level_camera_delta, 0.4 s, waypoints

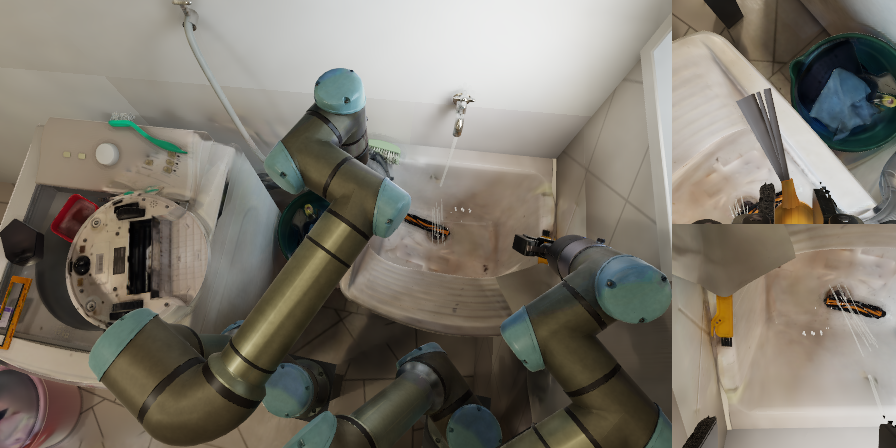R 334 778 243, 9 87 48, -98 -1 20, 88. L -41 798 399, 1 100 0, -60 0 80, 23. Camera 1391, -9 93 36, 99 10 0

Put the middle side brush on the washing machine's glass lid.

L348502558500484500477
